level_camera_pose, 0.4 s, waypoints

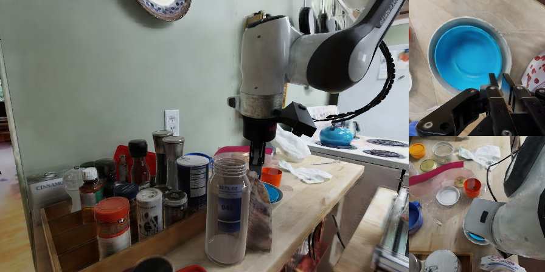R 134 198 465, 7 97 22, -31 23 -92, 13. Camera 315, 0 20 98, 100 -2 0
R533549366507597522469523408013

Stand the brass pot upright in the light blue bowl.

R535548367508597523469525408013
